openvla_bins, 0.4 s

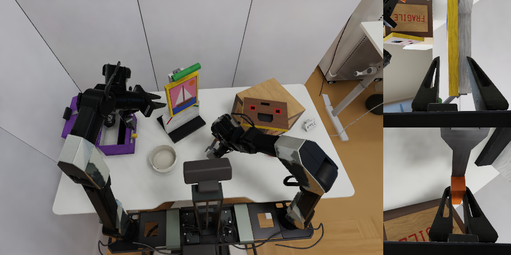R 119 37 853, -18 -7 98, -73 -66 -18, 16. L -110 -92 706, 67 -8 74, -56 -70 43, 37. Camera 829, -2 -52 -86

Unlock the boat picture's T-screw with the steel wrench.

132 143 136 110 169 35 0 128 128 128 128 128 128 94
